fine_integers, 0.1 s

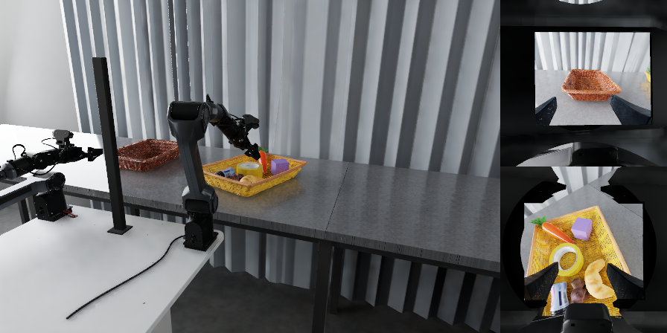R 325 -346 146, 64 -31 -70, -59 -79 -19, 87. L 185 276 129, 99 -7 -9, -6 -100 4, 100. Camera -857 -723 493, 91 29 -31, 31 -95 1
32461,-34592,14633,26572,-9921,11766,8652,18507,27569,12860,22688,-272,20606,9980

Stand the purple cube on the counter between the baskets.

36064,-36273,15626,25375,-11014,11016,8140,18507,27568,12860,22687,-271,20606,9980
